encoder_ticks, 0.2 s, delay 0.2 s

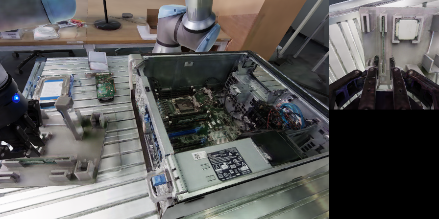R joints 33 -63 95 -122 -90 -135, 446 451 81, 0 0 -100, -20 -98 1, 20. Camera 267 689 418, -28 -63 -72, -95 28 12
2424,1326,3132,659,1025,515,20

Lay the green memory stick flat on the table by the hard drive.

2423,1355,3154,608,1025,514,20
